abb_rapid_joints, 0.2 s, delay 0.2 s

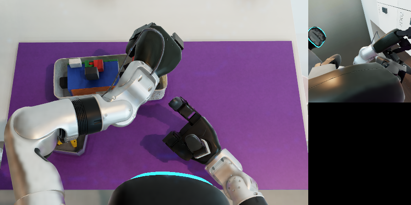R joints -7 -14 27 20 76 10 34, 261 -15 159, 9 33 94, 90 38 -22, 71, tips -33 40 137, -36 122 128, -56 41 57. L joints -71 37 -86 2 46 39 -21, 392 57 141, 38 34 -86, 73 -68 5, 68, tips 9 43 133, 8 123 137, 44 42 57. Camera 13 6 855, 37 4 -93, 8 -100 -1
T_ROB_R: MoveAbsJ [-7.4,-14.0,27.1,20.3,75.7,10.1,34.2], vmax, fine, tool0;
T_ROB_R: g_MoveTo 70.7;
T_ROB_R: Set_thumb [-32.5,39.6,136.5];
T_ROB_R: Set_index [-35.6,122.4,128.1];
T_ROB_R: Set_middle [-56.4,40.5,56.8];
T_ROB_L: MoveAbsJ [-70.8,36.9,-86.4,2.1,45.8,39.3,-20.9], vmax, fine, tool0;
T_ROB_L: g_MoveTo 68.3;
T_ROB_L: Set_thumb [9.4,43.4,133.5];
T_ROB_L: Set_index [8.4,123.1,136.8];
T_ROB_L: Set_middle [43.5,42.3,57.2];

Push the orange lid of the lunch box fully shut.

T_ROB_R: g_MoveTo 75.7;
T_ROB_R: Set_thumb [-32.5,39.8,136.6];
T_ROB_R: Set_index [-35.5,122.3,128.1];
T_ROB_L: MoveAbsJ [-67.4,70.4,-87.8,-13.1,50.5,16.2,8.4], vmax, fine, tool0;
T_ROB_L: g_MoveTo 55.0;
T_ROB_L: Set_thumb [8.4,46.4,133.5];
T_ROB_L: Set_index [8.2,121.7,136.9];
T_ROB_L: Set_middle [43.5,42.3,57.1];
